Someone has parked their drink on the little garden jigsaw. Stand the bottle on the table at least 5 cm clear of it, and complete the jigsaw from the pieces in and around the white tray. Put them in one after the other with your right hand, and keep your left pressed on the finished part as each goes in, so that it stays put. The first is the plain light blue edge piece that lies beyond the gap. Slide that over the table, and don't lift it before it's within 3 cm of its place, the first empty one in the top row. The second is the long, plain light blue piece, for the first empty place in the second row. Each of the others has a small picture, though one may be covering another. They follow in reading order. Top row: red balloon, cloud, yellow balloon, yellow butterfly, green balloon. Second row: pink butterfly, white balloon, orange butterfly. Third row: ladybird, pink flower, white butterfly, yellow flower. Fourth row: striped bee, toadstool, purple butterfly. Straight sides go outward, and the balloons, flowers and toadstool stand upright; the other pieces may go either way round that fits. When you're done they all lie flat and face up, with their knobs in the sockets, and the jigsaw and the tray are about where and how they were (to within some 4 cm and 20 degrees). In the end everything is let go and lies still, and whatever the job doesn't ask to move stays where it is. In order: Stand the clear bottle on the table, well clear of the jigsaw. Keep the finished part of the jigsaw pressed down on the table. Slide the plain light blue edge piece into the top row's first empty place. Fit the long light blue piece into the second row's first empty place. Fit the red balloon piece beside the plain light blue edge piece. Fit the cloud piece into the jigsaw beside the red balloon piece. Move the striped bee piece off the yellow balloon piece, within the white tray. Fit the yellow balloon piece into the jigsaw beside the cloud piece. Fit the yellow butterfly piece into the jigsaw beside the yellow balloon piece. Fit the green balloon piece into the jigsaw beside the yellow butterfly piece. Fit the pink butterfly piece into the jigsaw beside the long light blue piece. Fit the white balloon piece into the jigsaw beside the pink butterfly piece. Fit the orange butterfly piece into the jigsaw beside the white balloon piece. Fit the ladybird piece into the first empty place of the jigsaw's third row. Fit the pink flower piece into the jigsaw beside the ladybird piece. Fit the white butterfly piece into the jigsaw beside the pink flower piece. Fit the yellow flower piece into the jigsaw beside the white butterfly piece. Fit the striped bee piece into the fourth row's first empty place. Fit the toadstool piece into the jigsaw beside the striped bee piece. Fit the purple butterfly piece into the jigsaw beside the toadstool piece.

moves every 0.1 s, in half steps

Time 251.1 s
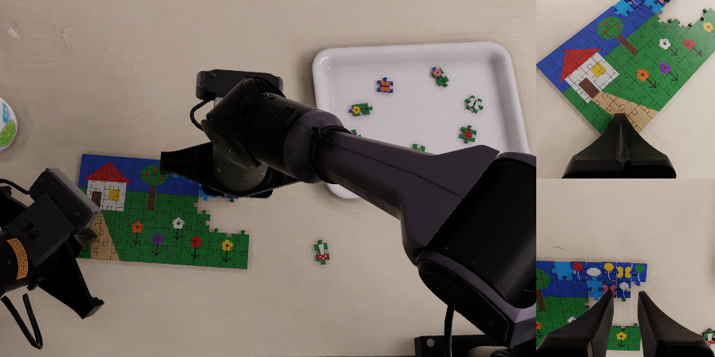C572 R513702308501600499600499494025 L471706294541585532564498423000

R544448535501502498505 L487510491495498507500
R559472545 L487510491495498507500
R560490547 L487512491494498505500
R567496547 L485512490494500505500
